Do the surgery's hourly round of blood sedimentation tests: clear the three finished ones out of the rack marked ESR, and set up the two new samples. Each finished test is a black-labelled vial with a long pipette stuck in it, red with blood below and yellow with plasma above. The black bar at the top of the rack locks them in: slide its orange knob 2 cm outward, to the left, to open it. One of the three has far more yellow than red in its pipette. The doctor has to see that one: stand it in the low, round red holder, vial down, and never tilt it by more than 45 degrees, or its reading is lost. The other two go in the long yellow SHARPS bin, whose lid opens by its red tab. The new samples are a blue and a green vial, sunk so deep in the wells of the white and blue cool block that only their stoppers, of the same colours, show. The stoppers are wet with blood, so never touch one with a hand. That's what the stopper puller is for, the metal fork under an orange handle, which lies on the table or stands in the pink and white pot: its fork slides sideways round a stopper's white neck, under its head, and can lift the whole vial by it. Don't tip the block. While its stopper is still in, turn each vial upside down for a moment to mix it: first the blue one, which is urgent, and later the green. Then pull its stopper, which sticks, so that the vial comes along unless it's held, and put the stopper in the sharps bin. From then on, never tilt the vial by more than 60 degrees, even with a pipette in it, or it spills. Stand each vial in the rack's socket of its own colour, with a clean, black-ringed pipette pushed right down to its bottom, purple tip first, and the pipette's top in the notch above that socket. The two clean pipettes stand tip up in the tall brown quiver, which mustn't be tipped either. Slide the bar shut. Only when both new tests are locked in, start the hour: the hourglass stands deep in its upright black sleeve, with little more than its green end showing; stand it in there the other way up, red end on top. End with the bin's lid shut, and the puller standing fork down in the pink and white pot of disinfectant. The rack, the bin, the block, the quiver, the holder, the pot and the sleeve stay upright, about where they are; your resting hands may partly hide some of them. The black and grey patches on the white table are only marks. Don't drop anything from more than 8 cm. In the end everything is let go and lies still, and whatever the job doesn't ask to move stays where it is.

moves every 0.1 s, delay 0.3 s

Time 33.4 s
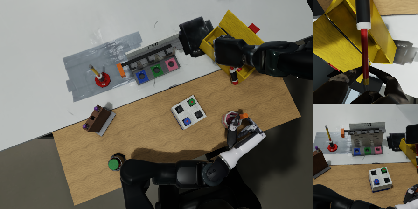C581 R558671324524575561408539489006e617594277 L567679270500540592600495502014e482667223

R515493527501491500498e497491498 L500520498
R516507524502494498498 L501513498499501500527
R512517517502498499498 L501506498499501500527
R505530505 L501502498500501500518e500506494
R506539500e491516506 L501501498500501500506e500506494
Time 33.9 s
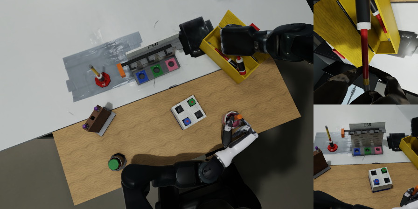C581 R563665333517574565410538480006e618590276 L566688270499541591600495503016e482671219

R505540498e489515505 L499502499
R504535498 L499502499
R501523498
R502514499
R502507500499501499536
